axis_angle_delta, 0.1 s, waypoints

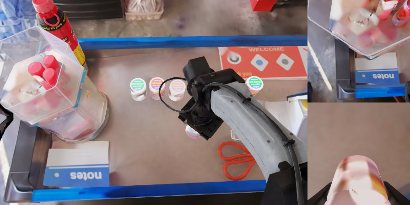R 327 -153 72, -2 1 -100, -66 -75 0, 51. L 272 291 316, 47 0 -88, -1 -100 -1, 98. Camera 118 -27 711, 41 -1 -91, -1 -100 0

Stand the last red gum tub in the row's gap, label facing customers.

right position: 3.3 -0.9 1.3; rotation: 0.00 -0.04 1.00 43.3; gripper: 4.5
left position: 0.0 0.0 0.0; rotation: 0.30 -0.44 -0.85 0.1
